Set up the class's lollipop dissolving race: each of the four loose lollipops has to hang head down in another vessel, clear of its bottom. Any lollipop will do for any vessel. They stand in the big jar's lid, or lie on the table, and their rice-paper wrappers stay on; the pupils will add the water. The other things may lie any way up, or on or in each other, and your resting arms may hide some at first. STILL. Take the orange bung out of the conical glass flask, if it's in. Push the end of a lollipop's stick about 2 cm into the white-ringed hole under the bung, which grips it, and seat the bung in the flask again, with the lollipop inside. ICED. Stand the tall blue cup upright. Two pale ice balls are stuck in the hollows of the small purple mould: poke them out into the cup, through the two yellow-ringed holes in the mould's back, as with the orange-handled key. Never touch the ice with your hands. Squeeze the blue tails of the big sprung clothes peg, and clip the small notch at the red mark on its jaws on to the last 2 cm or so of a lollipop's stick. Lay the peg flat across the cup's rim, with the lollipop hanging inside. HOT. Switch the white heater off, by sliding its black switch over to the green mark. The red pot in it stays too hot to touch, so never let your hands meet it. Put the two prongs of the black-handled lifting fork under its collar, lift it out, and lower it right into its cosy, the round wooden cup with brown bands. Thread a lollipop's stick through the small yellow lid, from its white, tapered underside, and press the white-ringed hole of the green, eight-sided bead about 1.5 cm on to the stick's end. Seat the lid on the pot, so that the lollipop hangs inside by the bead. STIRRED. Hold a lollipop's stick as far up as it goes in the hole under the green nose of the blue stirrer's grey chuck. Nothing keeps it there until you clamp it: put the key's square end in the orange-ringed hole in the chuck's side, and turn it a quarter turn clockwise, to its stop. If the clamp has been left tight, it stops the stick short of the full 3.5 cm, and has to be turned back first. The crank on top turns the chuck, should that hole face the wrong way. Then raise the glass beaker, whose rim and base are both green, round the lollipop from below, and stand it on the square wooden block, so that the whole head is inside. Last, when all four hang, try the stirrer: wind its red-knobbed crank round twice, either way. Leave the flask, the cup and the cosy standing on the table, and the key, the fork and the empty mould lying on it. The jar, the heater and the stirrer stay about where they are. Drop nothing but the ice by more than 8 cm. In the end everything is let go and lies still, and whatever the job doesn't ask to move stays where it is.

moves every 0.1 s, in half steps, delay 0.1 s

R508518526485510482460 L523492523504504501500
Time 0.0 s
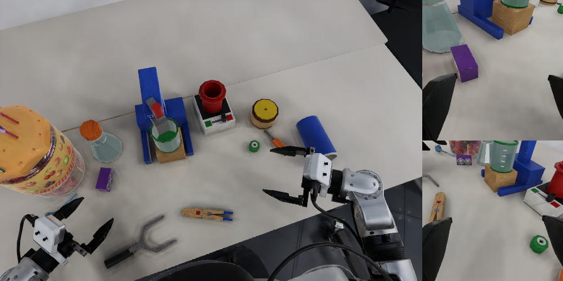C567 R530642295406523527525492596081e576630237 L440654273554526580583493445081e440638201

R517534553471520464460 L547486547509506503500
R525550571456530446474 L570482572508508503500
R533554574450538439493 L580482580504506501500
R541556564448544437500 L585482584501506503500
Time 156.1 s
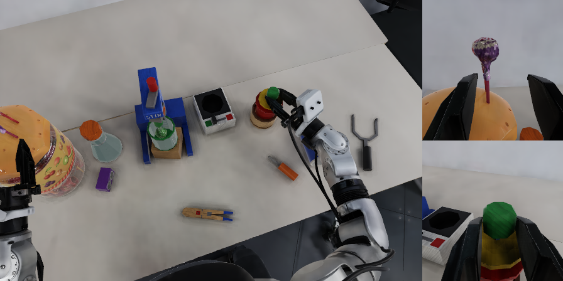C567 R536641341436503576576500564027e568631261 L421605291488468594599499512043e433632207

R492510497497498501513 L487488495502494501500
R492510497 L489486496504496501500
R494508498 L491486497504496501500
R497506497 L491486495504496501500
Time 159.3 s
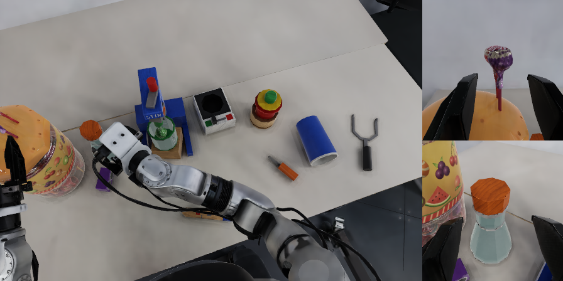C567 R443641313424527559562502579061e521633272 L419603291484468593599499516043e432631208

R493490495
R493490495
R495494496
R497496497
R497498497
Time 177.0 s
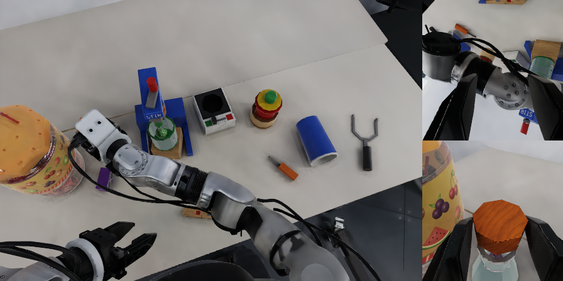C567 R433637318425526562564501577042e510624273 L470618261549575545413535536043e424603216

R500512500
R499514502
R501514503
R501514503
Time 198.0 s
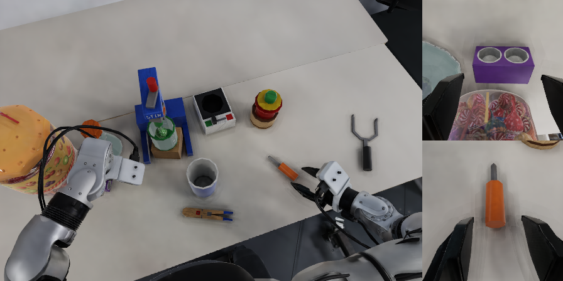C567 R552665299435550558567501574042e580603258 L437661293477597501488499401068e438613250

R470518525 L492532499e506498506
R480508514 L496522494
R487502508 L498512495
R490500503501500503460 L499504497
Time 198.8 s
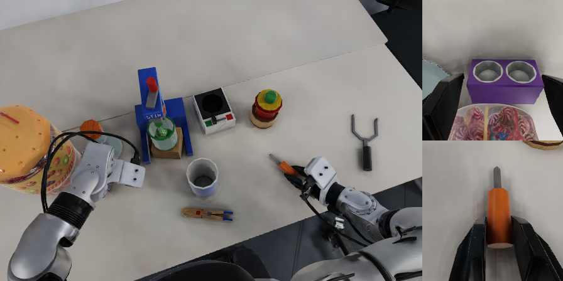C567 R548668303437550560569500573019e579607259 L436666293477597501488498401068e439614250

R496500501499500502482
L500500500498500499472
L500500500498500499472
L500500500500500500484
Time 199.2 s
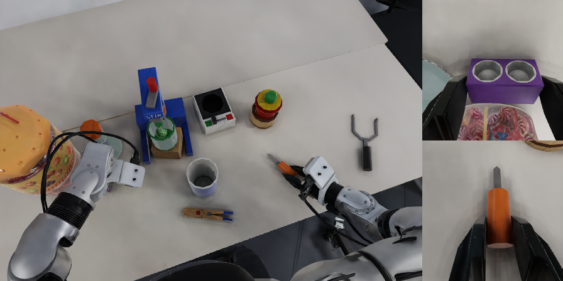C567 R548668303436550559568500573019e579607259 L436666293477597501489498401054e439614250

L504500501500502500489
L502500501500500500489
L502500501500500500489
R498470499503498499490
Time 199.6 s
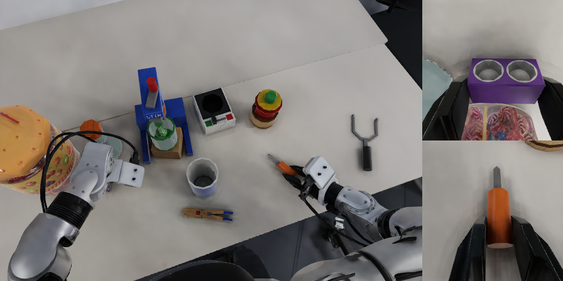C567 R548668303436550559568500573019e579606259 L436666293477597501489498401052e439613250

R498442499503496497490
R487422500519470483490 L502472501502502501490
R476420502534448470490 L502444501502504501490
R461424501546430461490 L514432509522530504490
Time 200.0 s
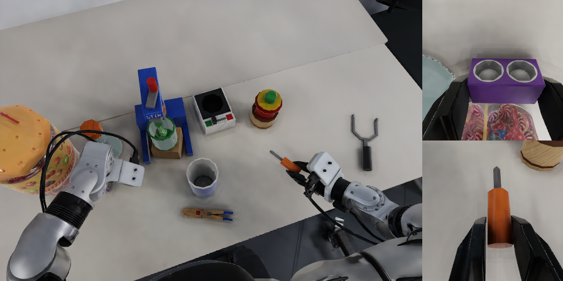C567 R547659303434550556561492579019e579598259 L436664293476597501488499401052e438612249

R456426499550426456490 L525436518543552505490
R450430497552424455490 L547446523559572508490e450474437
R451432495552424455490 L568452531565578509490e463484444
R449436494554426456490 L578460526564578511490
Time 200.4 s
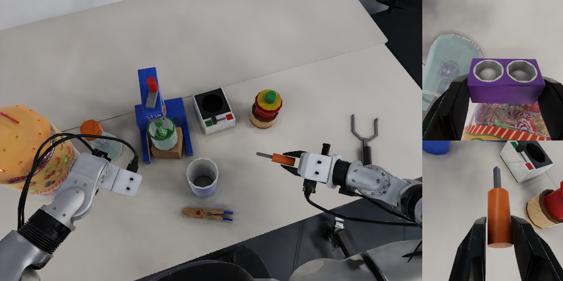C567 R539647302426554539516457589019e577589258 L438654295477592531461520410052e431608242

R447436494556426457490 L582460526565578509490
R446436491559428455490 L586456521567578509490
R447436489559428455490 L588456517569578510490
R447436487563430455490 L590454509569578510490
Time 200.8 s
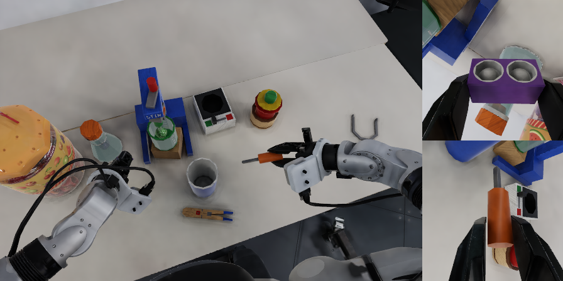C567 R530636300426563525466434567019e576584256 L450649299497572569427545449052e427607233

R445438487562430457490 L590454505569578510490
R446438485567432456490 L591452497568578512490
R446440485566434458490 L591454490568576512490
R445442480570434459490 L584456486568574512490
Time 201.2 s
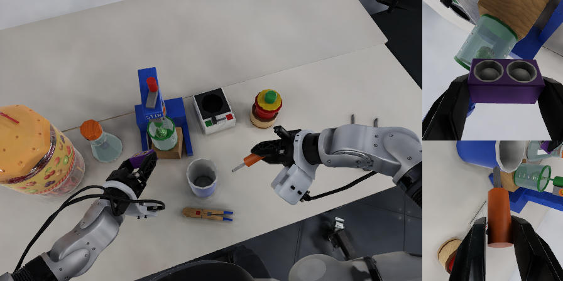C567 R521627297435574519429432519019e575583255 L464643300531541586414550507052e426610230

R444442480569434461490 L585458482568574512490
R444442478573436463490 L584464475568574512490
R445442476574436465490 L582468472568572512490
R451446476574440465490e451546593 L582476466567572514490
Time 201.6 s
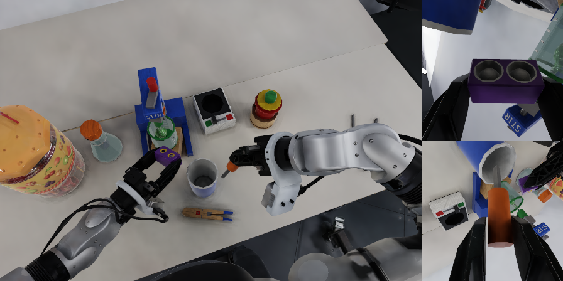C567 R510619292443579524420454462019e574589263 L478637300567510574427532561052e428615232

R453454477572444465490e435516585 L581484464567572514490
R467488486552462474490 L571492464561564514490
R481520495532478482490 L560494469555556512490
R494526504514494490490 L530494481535530509490
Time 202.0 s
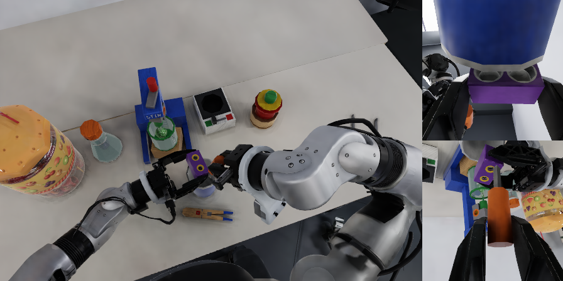C567 R502614287447577535433487426019e566593276 L494634295592494540460499592052e434622240

R492506504510498497490 L511494493518512502490
R497494503 L496496499506502500490
R495492502e501492496 L497494501
R497492503 L498494499
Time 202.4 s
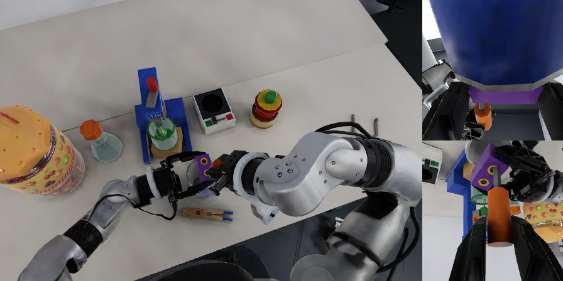C567 R502617287449578537435493425019e565595277 L496634294595493530469487594052e437623243

R499492504 L500492500
R497494501 L500494500
R499494502 L501496498
R499496502
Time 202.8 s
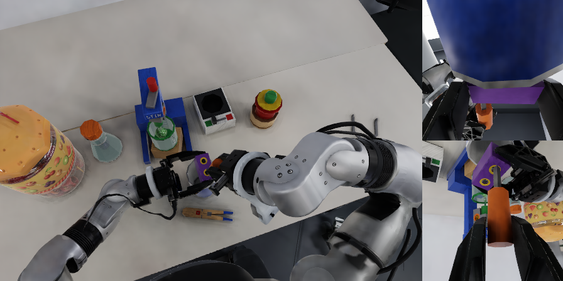C567 R502616287449577538434494425019e565594277 L496634294595492530470487594052e437623243

hold
hold
hold
hold
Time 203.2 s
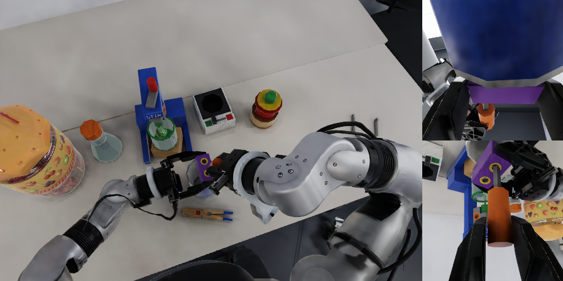C567 R501616287449577539434493425019e565594277 L496633294595492529470487594052e437624243

R499498504498498506490
R497496508495498509490
R499496508497498508490
R499496504
hold
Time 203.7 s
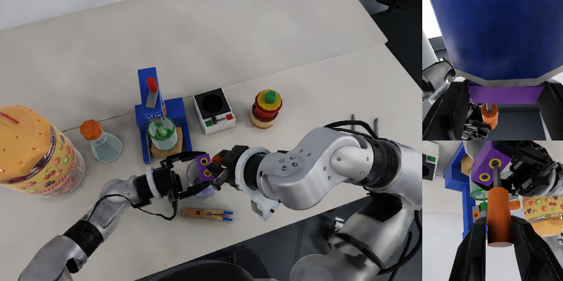C567 R501615288445575537435489425019e566594276 L496633294595492529470487594052e437624243

hold
hold
hold
R500508500
R497514501
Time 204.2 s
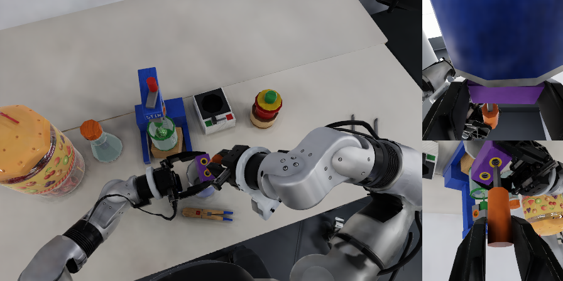C567 R501615288445575537435489424019e566594276 L496633294595492529470487594052e437624243

R496516501
R494516500
R494516498
R494516500
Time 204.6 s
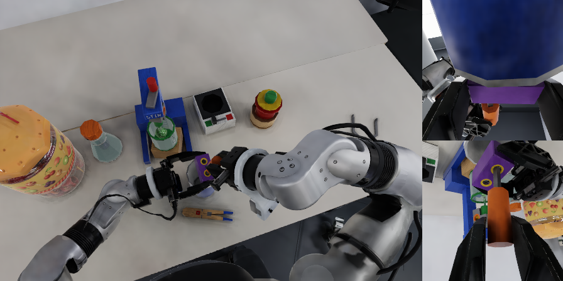C567 R501618289445575537435489425019e567596276 L496633294595492529470487594052e437624243

R494514500
R496514501
R496516499
R496516499
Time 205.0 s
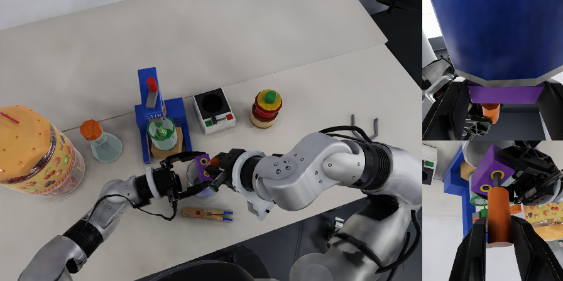C567 R500621289445575537435489425019e567597276 L496633294595492529470487594052e437624243

R496510499
R498504499
hold
hold
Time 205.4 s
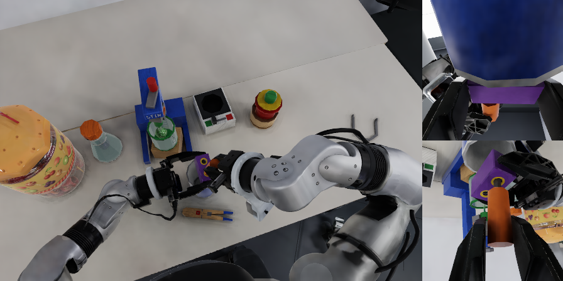C567 R500622289445575537435489425019e567598276 L496633294595492529470487594052e437624243

hold
hold
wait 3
R503484497
R506466496
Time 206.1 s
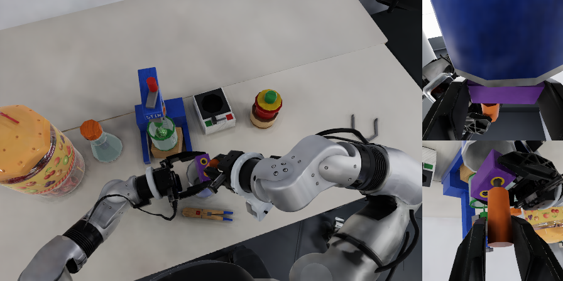C567 R500622289445575537435490424019e566598276 L496633294595492529470487594052e437624243

R506458502
R505462510
R500478517
R498492516
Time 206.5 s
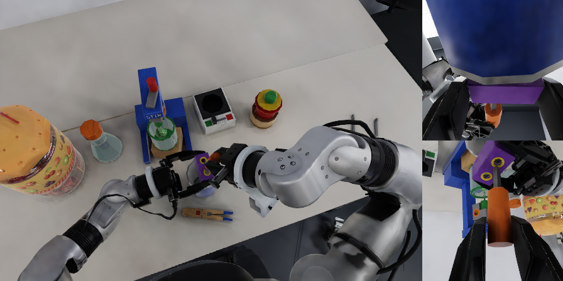C567 R500615290444574538436490424019e566595277 L496633294595491530469487594052e437624243

R497500514
R496498516
R496496518
R496498516
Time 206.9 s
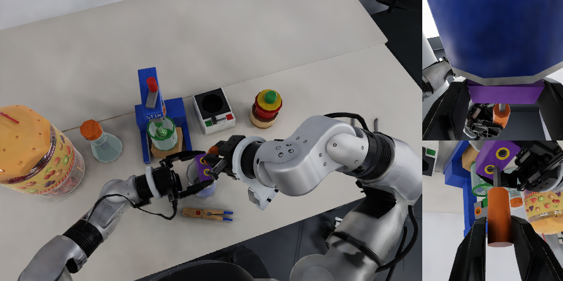C567 R500615292444575536436489424019e564595278 L496633294595491530469487594052e437624243

R498498510
R499498504
hold
hold
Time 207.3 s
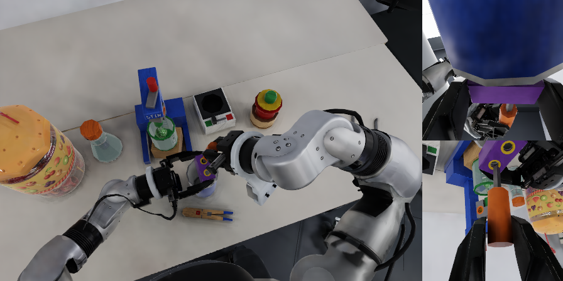C567 R499615294445575536436489424019e563595279 L496633294595492530470487594052e437624243

R497502501
R497506503501500498490
R497504503
R499504502
R499504502
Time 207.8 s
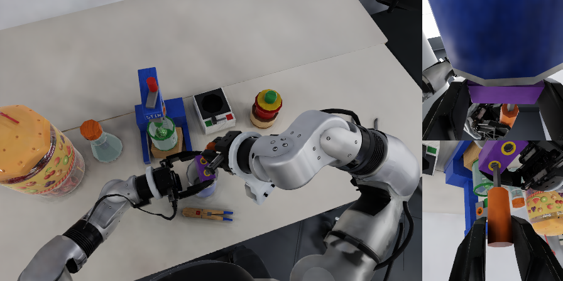C567 R499615294445575536436490424019e563596279 L496633294595492530470487594052e437624243

R499508502
R497514501
R496514501
R496514501
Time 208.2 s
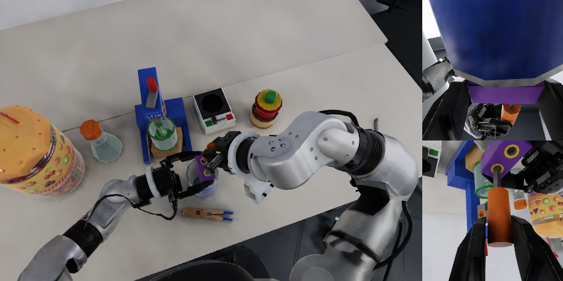C567 R499617295446576537435490425019e563597279 L496633294595492530470487594052e437624243

R496514501
R497512501
R497510501
R497510501
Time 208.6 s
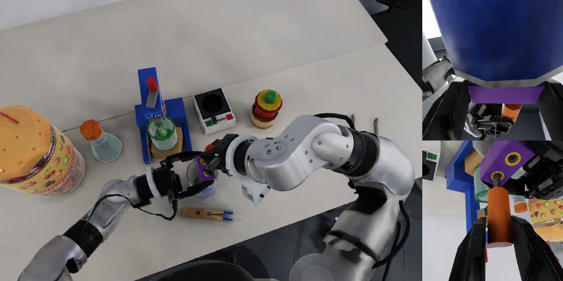C567 R498620295446576536435490425019e563598279 L496633294595492529470487594052e437624243

R497510501
R497504501
hold
hold
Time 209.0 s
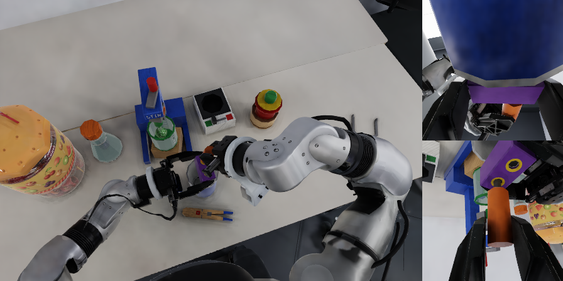C567 R498621295446576536435490424019e563599279 L496633294595492529470487594052e437624243

hold
hold
hold
hold
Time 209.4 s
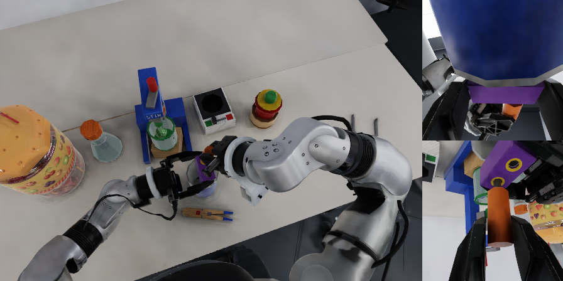C567 R498621295446576537435490424019e563599279 L496633294595492529470487594052e437623243

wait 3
R503484499
R506468496
R508454495500500500490 L495482502489492502490
R511452493 L488466504477484504490
R517460495480514508490 L469476510455466507490e452418474
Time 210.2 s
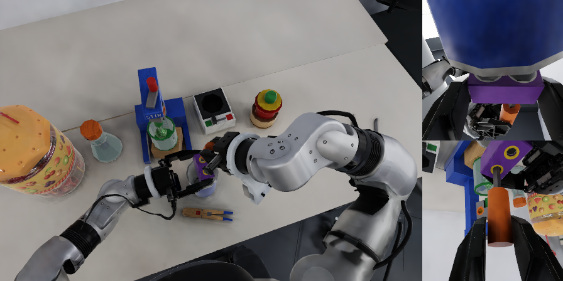C567 R498615295445574538436491424019e563596279 L495631294594494532467489594052e435621242

R526472499459528513490 L453496517440450508490e455414465
R533496508439544522490 L436530517428440510490
R536514513428550527490 L429554513425438513490
R539534516423554530490 L423562508429438515490
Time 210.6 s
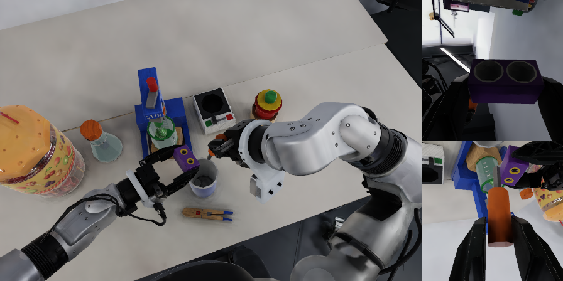C567 R503611296446578532424471442019e566593276 L485630297580514558440514579052e428607236

R536538517425554530490 L420566505430436517490
R537546520427556531490 L417572500430434517490
R537550520427556531490 L417574493430434517490
R537552520429558532490 L414576486430434517490
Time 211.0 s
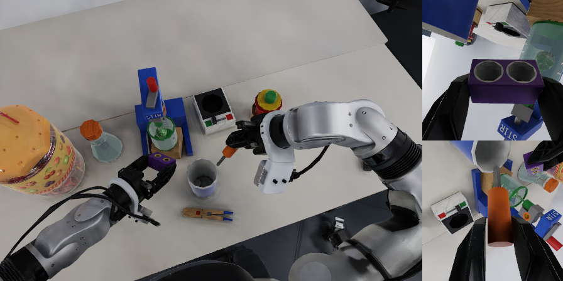C567 R511620299442580515419442490019e572594269 L472639297551547572414531541052e426600231

R536554519431558532490 L411574481431434520490
R534558517431560532490 L409572475430432522490
R532562516431562532490 L408570471432432522490
R529566513433564533490 L406566466433430520490
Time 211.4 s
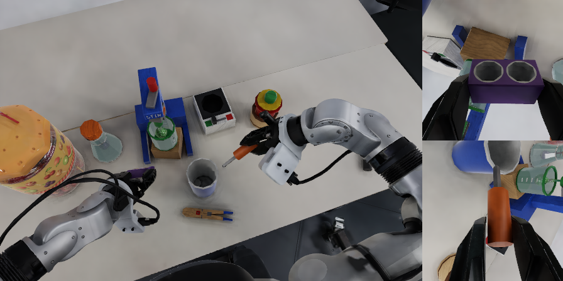C567 R518632302432574505435437543019e575595265 L459650293518578560404527493052e427597234

R528568512433564533490 L407562462435430521490
R521574507435564534490 L419554466444440518490e514520533
R519576507435566534490 L432548471454450515490e513524528
R518578502435566532490 L454540486475470510490
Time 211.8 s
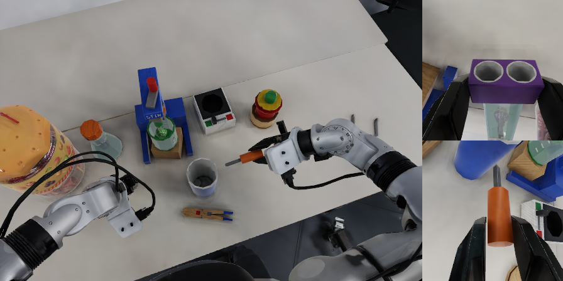C567 R523646303422562504469456584019e576600264 L447659287491595529412506453052e430599240

R517578500433566531490 L475534497489484507490
R515572499443558528490 L485528499497494503490
R515566501453550523490 L487522502
R509552503472530513490 L486512503
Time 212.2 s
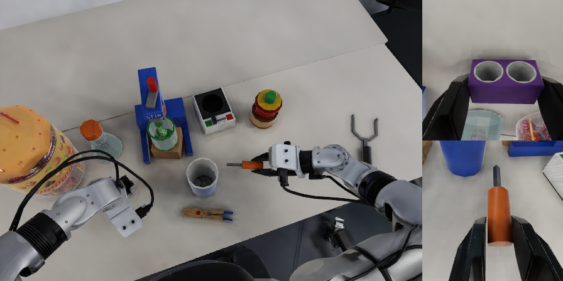C567 R525660302415552512508488599019e577609264 L445665286487597519417500444052e431602242

R509544505487516506490 L489506502
R508532503496506501490 L491504501501498504526
R506524500 L492504499501498504526
R505512498 L492504499501498504519
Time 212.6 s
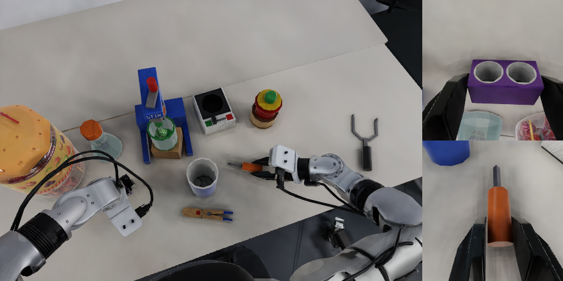C567 R526667304415549518519497598019e575615264 L444666286486597520417500444066e431603242

R501506496 L490502498
R503500497500500500526 L492500499
R501500496500500500526 L494500500
R501500496500500500521
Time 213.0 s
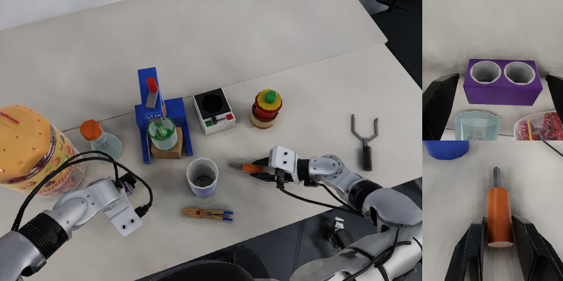C567 R526668304415550517519497598031e575616264 L443666286485597520417499444077e431603242

R501500496
hold
hold
hold
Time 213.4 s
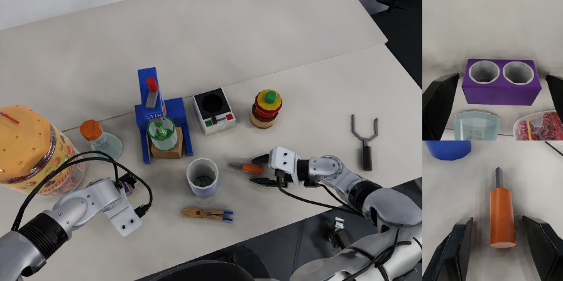C567 R526668303415550517518498598043e575616264 L443666286485597520417499444077e431603242

L504474495
L508446490
L513422488
L519418488503500499500
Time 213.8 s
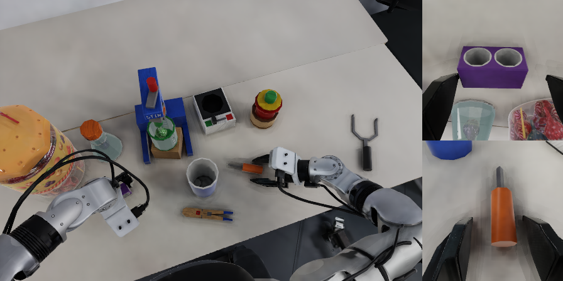C567 R526668303415550517518498598043e575615263 L442661285482596520418497443077e430600241

R522480497 L504404499514492514500
R543462494 L491388514528484527500
R540448476503498503500 L473378528538478535500
R522446463503496510500 L462380533541476538500
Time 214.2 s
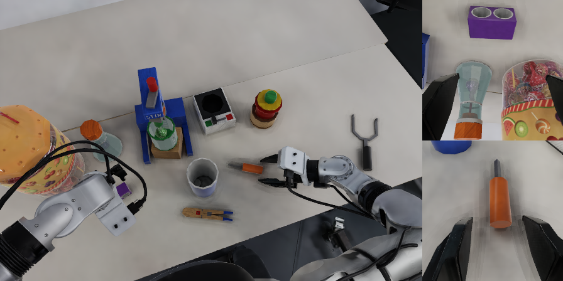C567 R532665302416552518519498598043e577612262 L442643285471592528422494438077e429593238

R474470431503492516500 L453380536543474539460
R435494410501490520500 L450378537545472540460
R415512395501488520500 L445380540547474540460
R418520392498488516500e507534475 L440382542548474543477
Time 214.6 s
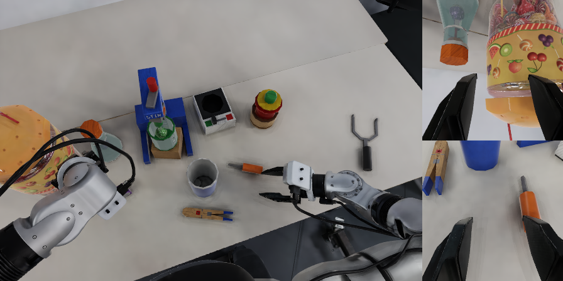C567 R528661290412545516517499599043e580607258 L435624290446573542433493426038e431588237

R432518407499490515500e505538474 L431394543548474543490
R445512429500490511500 L429406544547474540500
R467504462504492508500 L438424537541478534500e515486516
R484504475499494504500 L448434532536482530500e515484516
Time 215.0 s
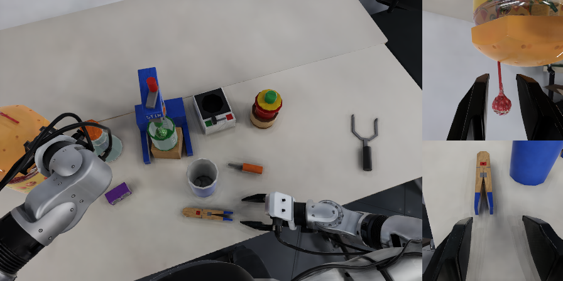C567 R518664277408538512513500599043e580612255 L425608297425545548446500416022e432586239

R495504485 L468460518521490518500
R496502488 L482484508510494508500
R496502488 L496490505505498504500
R496502488 L499490504
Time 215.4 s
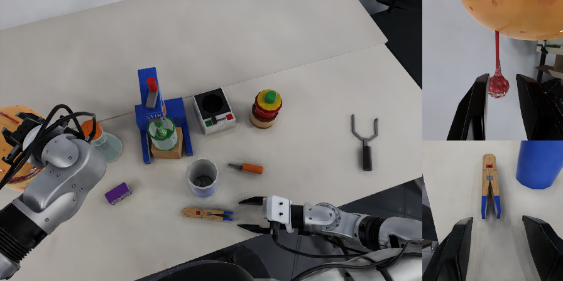C567 R517664276408537511512500599043e580613255 L420603299418532547451503413022e434584241

R497502490 L501490504
R498502495 L501490504
L501492504
L501494503
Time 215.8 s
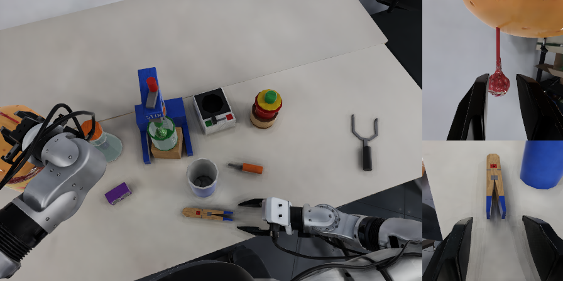C567 R516665275408537510511501599043e580613255 L420603300417531547452504413022e434584241

hold
hold
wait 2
R480508503 L486504510
R460518505 L472508520503502499500
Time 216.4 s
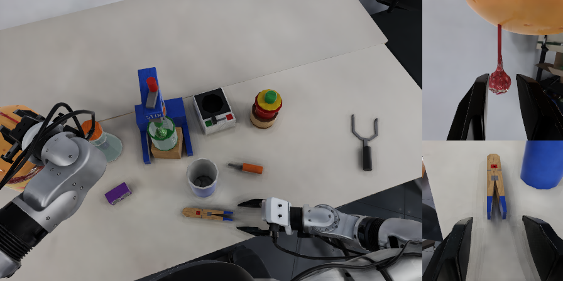C567 R516665275408537510511501599043e580614255 L420602300417530548451505413022e434584241

R452522504 L461514524
R461520503501500498500 L458518523501500498500
R478512501 L465514519
R490504498 L470514517
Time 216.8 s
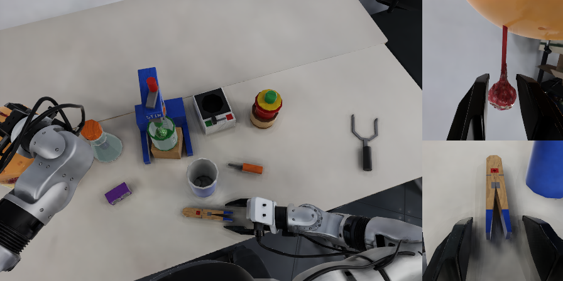C567 R509668275407537510511501599043e578619256 L414603304418529549451507413022e434586242

R498502499501500498460 L484512509
R498500499501500498460 L490510503
R499500497500498500471 L496508499
R499500497500498500489 L498510499
